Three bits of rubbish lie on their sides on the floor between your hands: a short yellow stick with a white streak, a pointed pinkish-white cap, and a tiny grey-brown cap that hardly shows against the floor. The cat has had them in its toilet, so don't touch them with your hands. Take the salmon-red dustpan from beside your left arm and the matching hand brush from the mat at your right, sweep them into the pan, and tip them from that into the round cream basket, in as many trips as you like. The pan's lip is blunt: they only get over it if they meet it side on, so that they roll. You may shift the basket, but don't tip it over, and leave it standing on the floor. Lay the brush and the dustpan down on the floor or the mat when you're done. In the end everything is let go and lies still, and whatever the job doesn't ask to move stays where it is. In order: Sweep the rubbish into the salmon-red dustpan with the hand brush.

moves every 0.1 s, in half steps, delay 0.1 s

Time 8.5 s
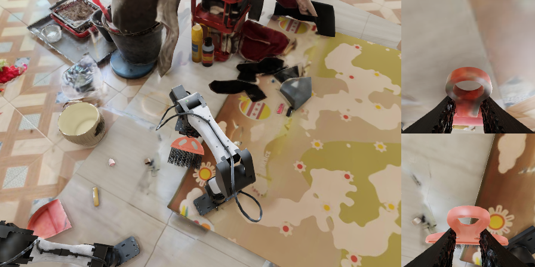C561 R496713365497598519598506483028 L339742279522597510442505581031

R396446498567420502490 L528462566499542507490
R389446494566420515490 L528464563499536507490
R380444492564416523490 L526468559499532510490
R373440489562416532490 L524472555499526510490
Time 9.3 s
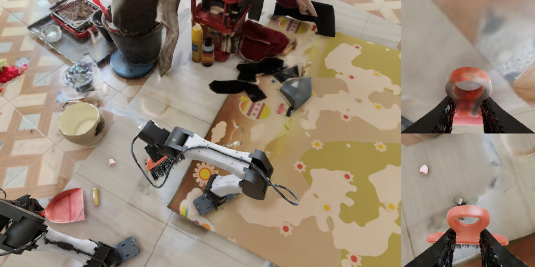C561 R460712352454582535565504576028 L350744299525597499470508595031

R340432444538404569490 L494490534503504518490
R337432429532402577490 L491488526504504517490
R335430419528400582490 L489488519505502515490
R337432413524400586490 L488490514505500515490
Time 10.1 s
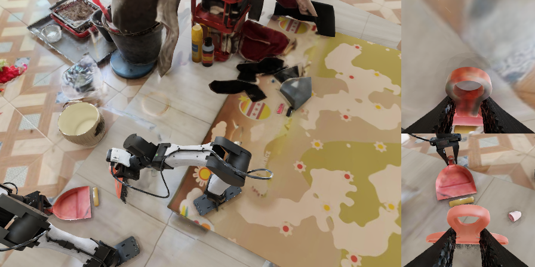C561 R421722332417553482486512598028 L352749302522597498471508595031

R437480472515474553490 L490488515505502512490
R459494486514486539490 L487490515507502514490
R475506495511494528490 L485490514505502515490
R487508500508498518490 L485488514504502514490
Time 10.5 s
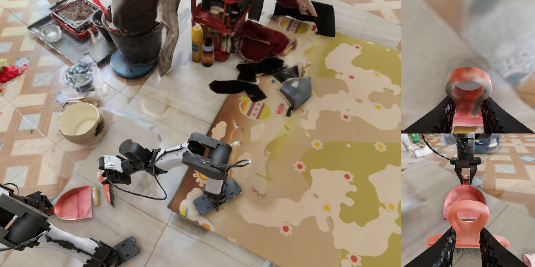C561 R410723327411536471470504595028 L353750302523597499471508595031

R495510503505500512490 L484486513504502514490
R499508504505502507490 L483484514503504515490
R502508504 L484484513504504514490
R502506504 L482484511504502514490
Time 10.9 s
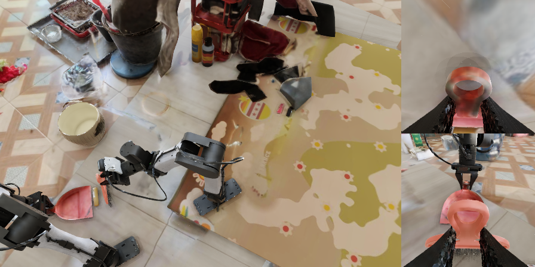C561 R408724327410532470469499595028 L353750303523597499471508595031

R502506504 L482484511504502514490
R502506504 L482484511504502514490
R502506504 L485486508502502513490
R502506504 L490492502502500507490
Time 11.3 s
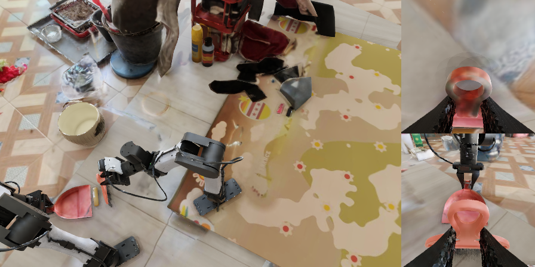C561 R408724327410531471469499595028 L352749304519598500472505596031

R502506504 L496496499
R502504504
R502506504
R500504503
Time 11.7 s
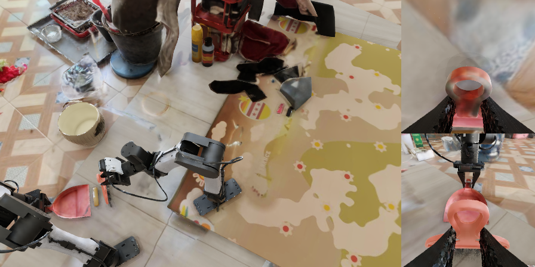C561 R408724327409531471469498595028 L351749304516599500472504596031

R500504503
R500504503
R500504503
R500504503
R500504503
R500504503
R500504503
R493502502495502509490 L504500501498500506490
R486500498492502519490 L504502501495500512490
R470500492493500518490 L504502498495500512490
R458496485495498512490 L499504502497502510490
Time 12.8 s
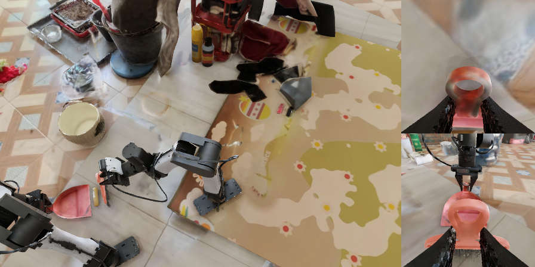C561 R407724327407525472470498595028 L352748304515599500471504596031

R449496480 L496506502498500509490
R441496476 L494508500498500506490
R444492479 L494508500498500506490
R449488480 L493508502498500506490
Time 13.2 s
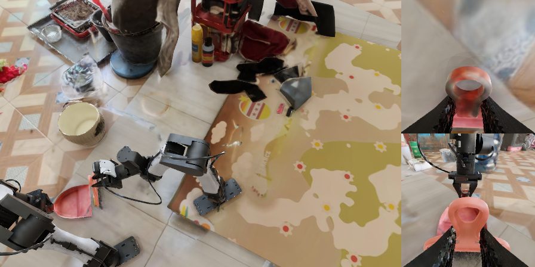C561 R399724325406521472471498596028 L353748304514599500472504596031

R450484481 L494506500498500506490
R447480481 L496506499
R442476479 L496504499
R436472477 L497502500
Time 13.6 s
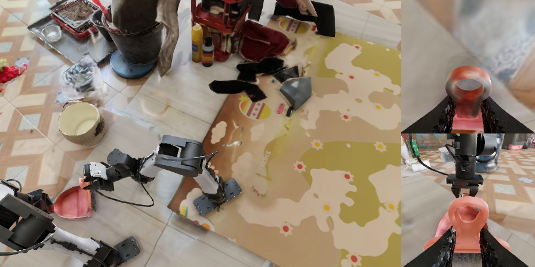C561 R392724323407523472471498596028 L352749304512599499472504596031

R447452481
R462432483
R508420497498494506490 L511498509506500484490
R547406506498494509490 L516496519512498468490
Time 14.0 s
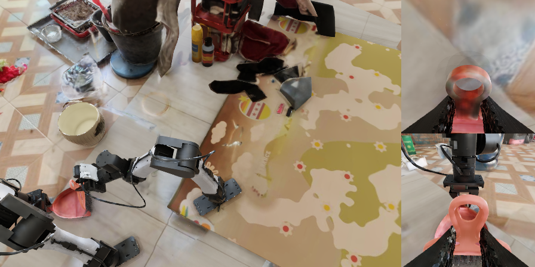C561 R386723322408528473472499596028 L351749304509600498471504596031

R584392525497494513490 L522492529516496451490
R605378543498492517490 L534490534519496435490
R597380575499488523490 L551488530523496424490
R585388588501480527490 L561482524523494417490
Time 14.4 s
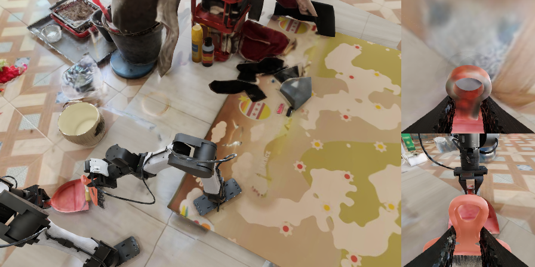C561 R400720327409533475475503597028 L349749310521598504471502596031

R573408596503472527490 L566476530516492435490
R570426597505464525490 L569470543511490454490
R567426594508460525490 L568464556499488486490
R560420596509456529490 L564462570489484509490
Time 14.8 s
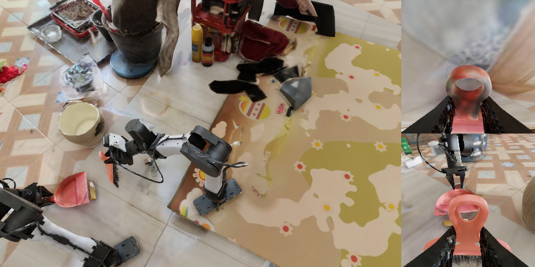C561 R415718351409532474475508596028 L353749315540591510469503595031

R546428584511456530490 L557458575485482527490
R542442570511458528490 L536456575485478542490
R524470531509462526490 L515468560485476542490
R505488504509468526490 L506486545484474537490
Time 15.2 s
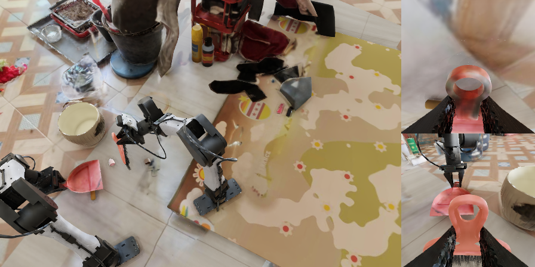C561 R420718366411530466467508594028 L363744328525597504467504594031

R492496485509474526490 L502506523488478524490
R486494485511480528490 L501514508493482515490
R486498488510486525490 L497516500496486507490
R489508488508488518490 L499516502500490503490
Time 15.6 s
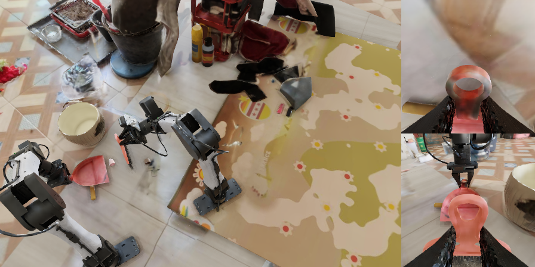C561 R419723367412526460459503591028 L366746333511599499459506591031

R492506491505490512490 L499514502
R494508492501492508490 L500518503
R497506492499494504490 L499516504
R499504492497496503490 L499516504
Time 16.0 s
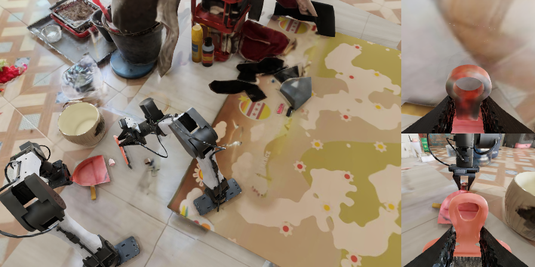C561 R418724366412523458457498590028 L366746332510599499457505590031

R499504492 L499514504
R499504492 L497514503
R499504492 L497514503
R499504492 L497512503
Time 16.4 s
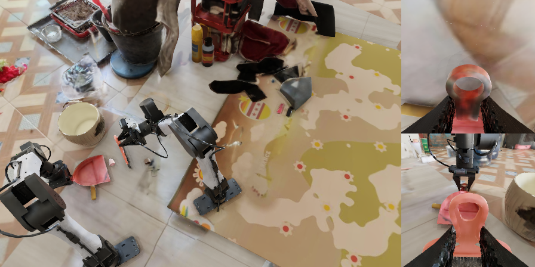C561 R418724366412522458457498590028 L366747332510599499457505590031

R499504492 L497512503
R499504492 L497510503
R499504492 L497510503
R499504492 L497508503
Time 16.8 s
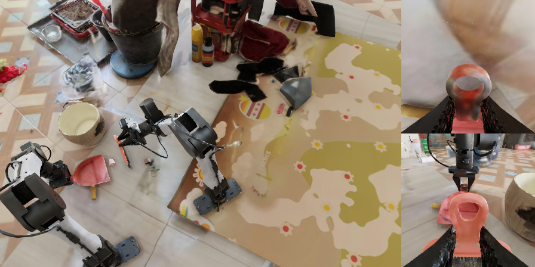C561 R418724366412522458457498590028 L366747333510599499457505590031

R499504492 L497508503
R499504492 L497508503
R499504492 L499508502
R499504492 L499506502
R499504492 L499504502
R499504492
R499504492
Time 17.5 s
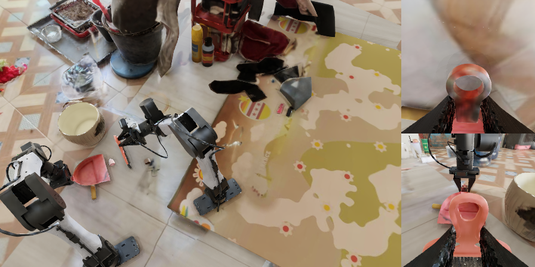C561 R418724366412522458457498590028 L366748333510599500457505590031

R499504492
R499504492
R501510493 L500492500
R504514493 L500484500
R514516499 L500464500
R524518502 L500444500
R535518509 L492432488499502502490
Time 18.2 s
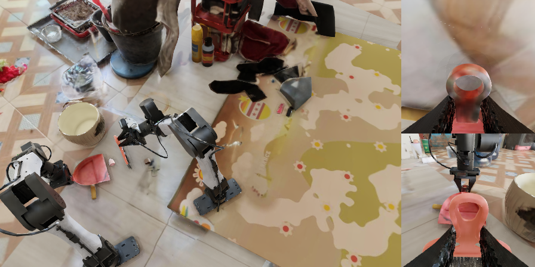C561 R418724366412522458456498590028 L365748334509600500456504590031

R542518512 L492426469498504499490
R551522517 L485436432493508496490
R554522520 L476440405491512495490
R551524520 L457440387493516499490
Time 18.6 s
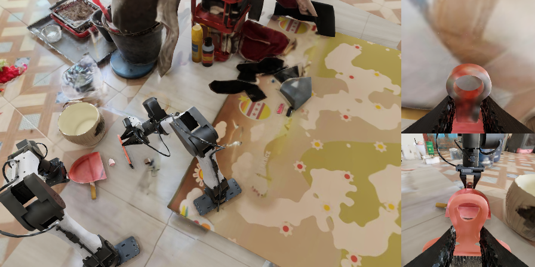C561 R422724367413519455454497589028 L360745332506600500457502590031

R547522519498502493490 L457440381494520500490
R535490517500502494490 L465442381494524500490
R525458514501504493490 L473446384494526498490
R513424500501506493490 L485462403493524499490
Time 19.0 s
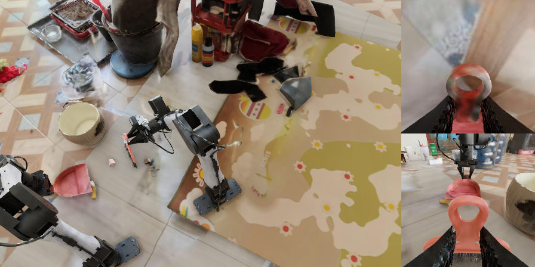C561 R427724368414519454452498588028 L348743318502600499460502591031

R505394491501508496490 L497476424493520499490
R493396471502508501490 L513476451494518500490
R479402453505506510490 L512470474499514502490
R468418436505504515490 L509464484502510504490
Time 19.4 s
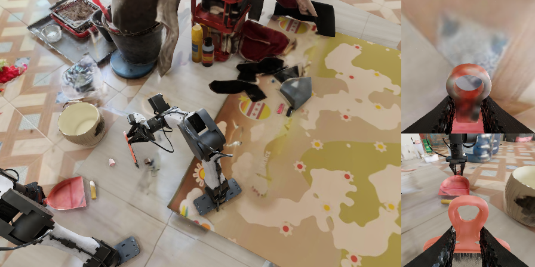C561 R428719364413527458458507591028 L346746309503600494464506593031

R463422439510504519490 L507464485503508503490
R446416419515510526490 L510462485503508503490
R431408393519514530490 L512458486502508501490
R421416393520514533490 L512456486503508500490
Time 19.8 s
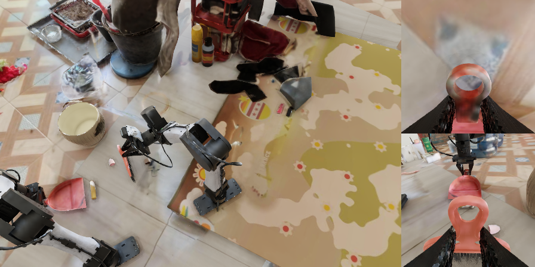C561 R422722347414531459461511591028 L345747309502600494465506593031

R418426414515516534490 L512454486503506500490
R433434471513518534490 L512454486503506500490
R448442503511516533490 L513454488503506500490
R465442520509510529490 L515458489503506500490
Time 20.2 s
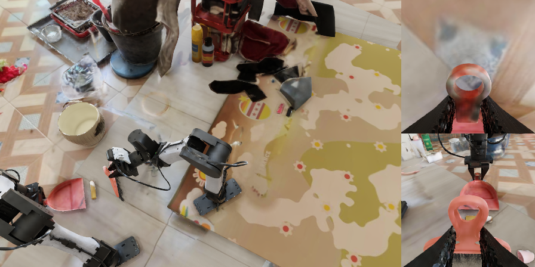C561 R414723333412530463463507593028 L345746309500600495466505594031

R476440519509506526490 L518470489
R485440511509502523490 L519486487498502493490
R486440507509500523490 L518498489497500492490
R488440505509498523490 L512504492498498493490
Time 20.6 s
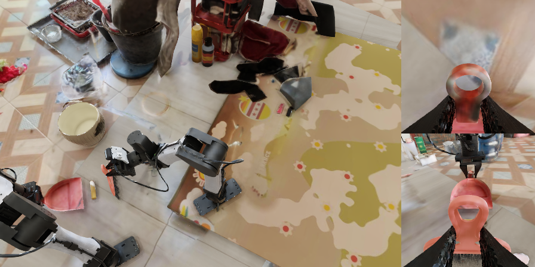C561 R412723335410529467467506594028 L346741309498600496468503595031

R488440505509498523490 L507502495
R489442504507496522490 L503502500
R490444502507496522490
R492450501507496519490
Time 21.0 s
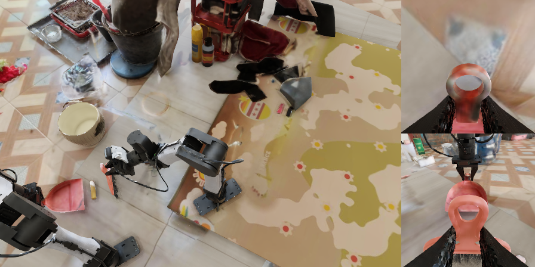C561 R412721336409527468468504595028 L347741308500600495468505595031

R494456500505496515490
R496466499504496511490
R497472497502496507490
R497480497
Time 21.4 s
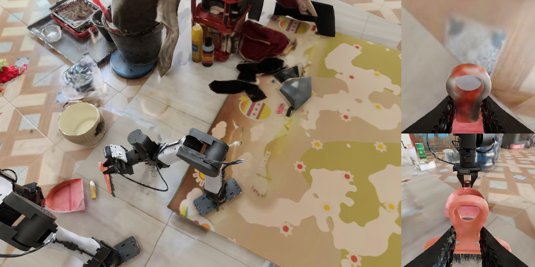C561 R411717335408522467467500594028 L347741308501600495468505595031

R497490500
hold
R500504500
R502506501
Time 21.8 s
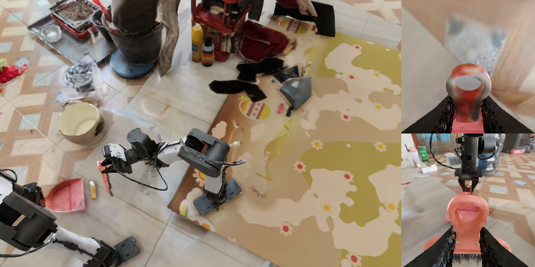C561 R410715335408520466465499594028 L347741308501600495468505595031

R502506501
R502506501
R502506501
R502506501
R500506500
R500504500
R502504501
R499508502499502502490 L499504502
R497510500498502506490 L499506502
R493520499494502516490 L500512503
R489532498492502525490 L499518507500502500490
R491548495488502526490 L498524511
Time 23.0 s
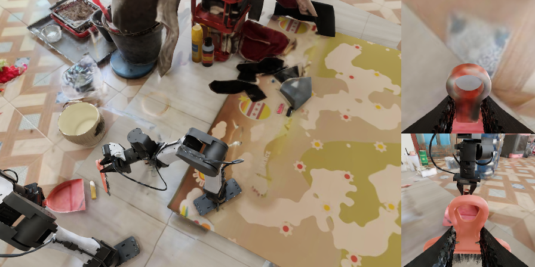C561 R408716336407515467466499594028 L348742307502600494468506594031

R492542493490504531490 L495528515502504504490
R495522493494504529490 L495534515
R498512490499502526490 L495536515
R503508490500502518490 L494530516
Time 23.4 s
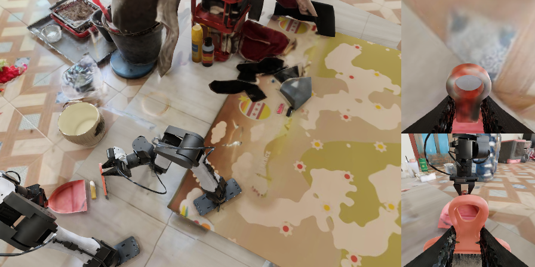C561 R406723336406506467467501594028 L348744307502600495468505594031

R506514490501502511490 L494526516
R508514491500502506490 L495522515
R508514491 L495520515
R508518491 L497520513
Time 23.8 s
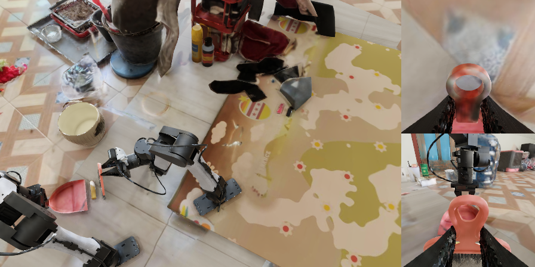C561 R406722336406499466466498594028 L348746308500600496467504594031

R508522491 L498520511
R507524492 L498516509
R507524492 L498508506
R505522494
